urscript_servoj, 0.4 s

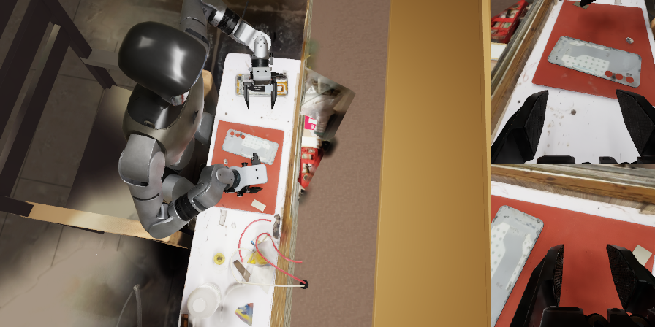R joints -19 -29 29 -36 79 60 -56, 231 -34 52, 57 33 -75, 42 -90 -8, 38. L joints 25 67 3 -9 -34 -13 -57, 164 172 74, 29 -79 -53, -94 -35 1, 62. Camera 268 -267 1024, -9 26 -96, 94 33 0
servoj([-0.3237, -0.5138, 0.5069, -0.6208, 1.3796, 1.0473, -0.9725]) # right
rq_move(138) # right
servoj([0.4351, 1.1720, 0.0490, -0.1638, -0.5902, -0.2200, -0.9989]) # left
rq_move(61) # left

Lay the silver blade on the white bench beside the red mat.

servoj([-0.2315, -0.4344, 0.5068, -0.6374, 1.2866, 0.9571, -1.1415]) # right
rq_move(141) # right
rq_move(57) # left
